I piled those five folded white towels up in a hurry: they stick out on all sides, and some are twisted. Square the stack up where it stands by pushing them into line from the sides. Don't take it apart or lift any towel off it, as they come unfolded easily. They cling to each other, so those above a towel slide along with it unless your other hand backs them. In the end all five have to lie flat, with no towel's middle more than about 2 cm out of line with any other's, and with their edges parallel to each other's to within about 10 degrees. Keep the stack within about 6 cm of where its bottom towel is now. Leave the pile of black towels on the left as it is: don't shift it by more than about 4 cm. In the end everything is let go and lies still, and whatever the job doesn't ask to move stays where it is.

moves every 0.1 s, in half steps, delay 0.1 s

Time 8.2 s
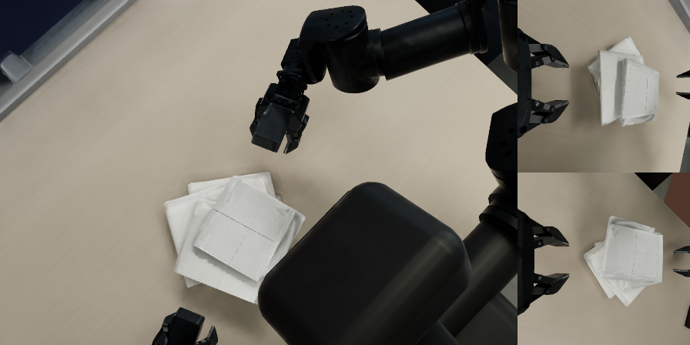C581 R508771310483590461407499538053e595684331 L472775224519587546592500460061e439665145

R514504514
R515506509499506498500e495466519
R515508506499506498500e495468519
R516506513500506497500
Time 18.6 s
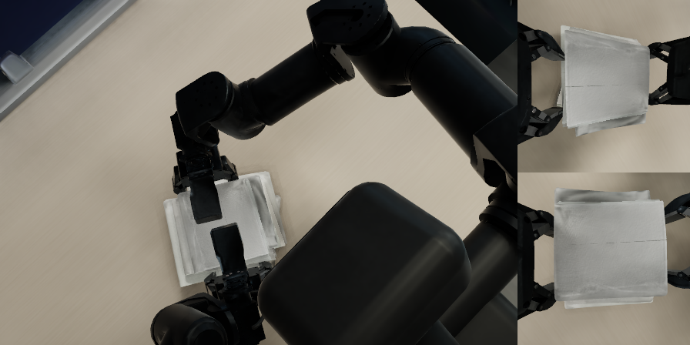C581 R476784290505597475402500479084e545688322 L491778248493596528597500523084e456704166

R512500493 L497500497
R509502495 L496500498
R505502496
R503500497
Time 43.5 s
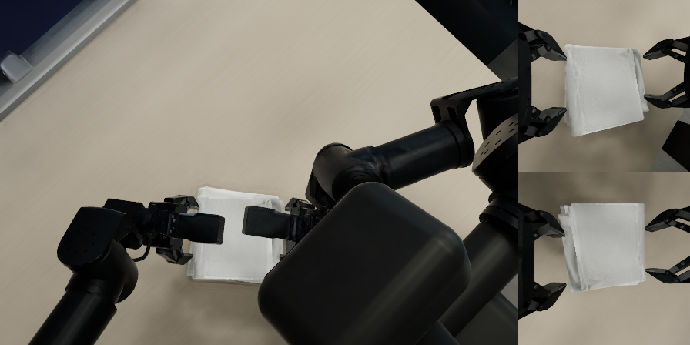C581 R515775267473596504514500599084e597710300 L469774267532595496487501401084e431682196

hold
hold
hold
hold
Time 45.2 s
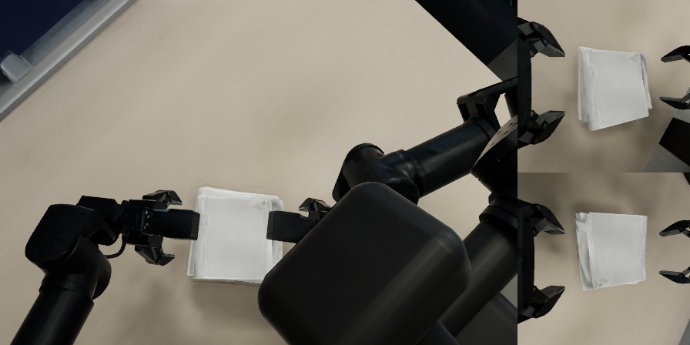C581 R522773265463593504511500599094e608705303 L461773268538592495489500401094e430680196

R536504496501494507511 L461502506500496497511
R532504497501494504509 L469502507500496497508
R527504501500494503500 L478500505
R520502499 L480500504500498497500
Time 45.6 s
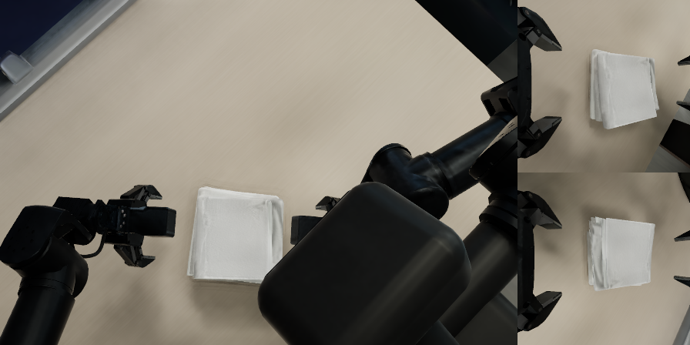C581 R528773264458591503507500600106e615699305 L453773268541591496492500400106e430680197

R517502502501498502500 L484500506
R514502499501498504500 L484500506500498497500
R517504499500496503500 L485500504
R519504498500496503500 L484500503
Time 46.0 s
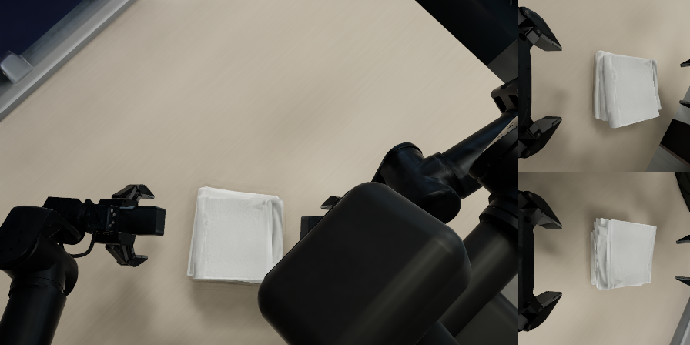C581 R531774264456590503506500600106e618696307 L450774269543590497492500400106e430680198

R511500501 L490500503500498497500
R509500498 L495498504
hold
hold
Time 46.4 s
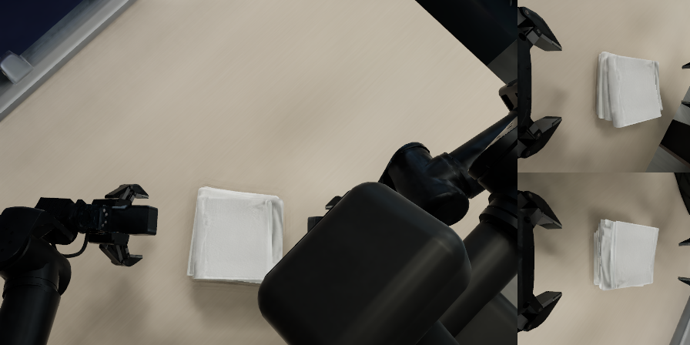C581 R533774264455589502505500600106e620694308 L448774269544590497493500400106e430680199

hold
hold
hold
hold
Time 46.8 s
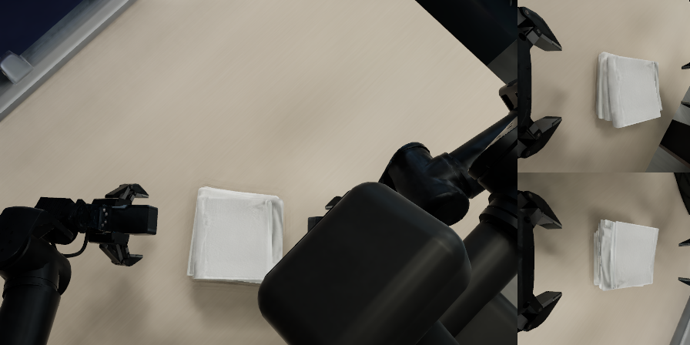C581 R533774264455589502505500600106e620694308 L448773269544590497493500400106e430681199

hold
hold
hold
hold
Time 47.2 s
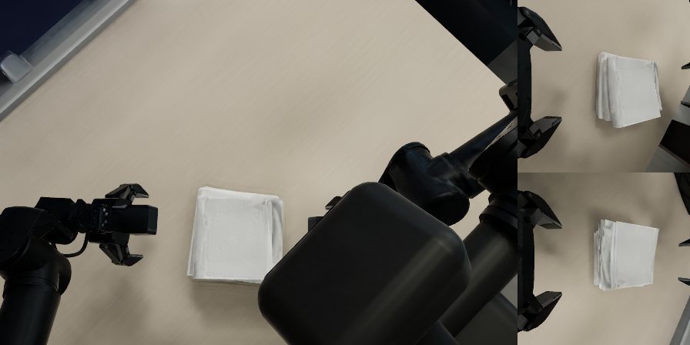C581 R533774264455589502504500600106e620694308 L448773269544590497493500400106e430681199

hold
hold
hold
hold
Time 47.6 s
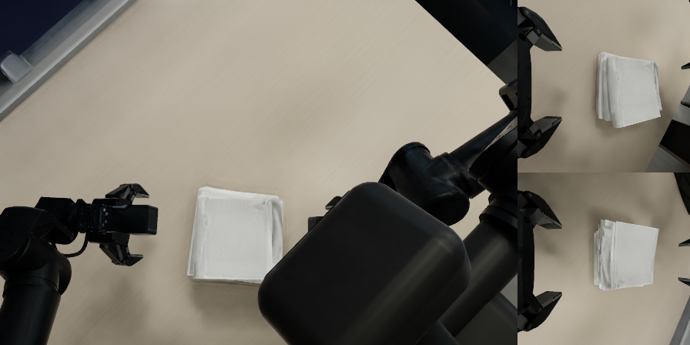C581 R533774264455589502504500600106e620694308 L448773269544590497493500400106e430681199

done
